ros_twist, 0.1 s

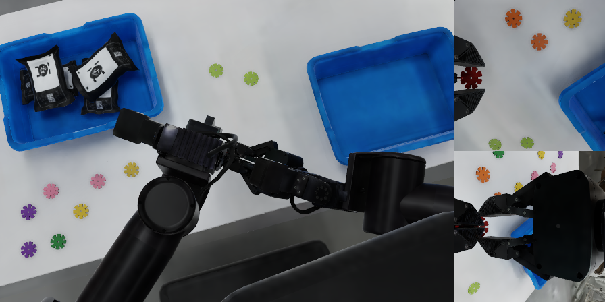R 346 3 116, 59 58 -56, 79 -56 26, 2. L 366 27 107, 21 -15 -97, 79 -55 26, 31. Camera 149 49 1008, 21 -6 -97, -26 -97 0

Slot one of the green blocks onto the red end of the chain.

right_twist: {linear: {x: 0.013, y: 0.006, z: 0.009}, angular: {x: 0.00, y: 0.00, z: 0.00}}
right_gripper: {position: 0.000}
left_twist: {linear: {x: 0.000, y: -0.008, z: 0.001}, angular: {x: 0.00, y: 0.00, z: -0.06}}
left_gripper: {position: 0.044}
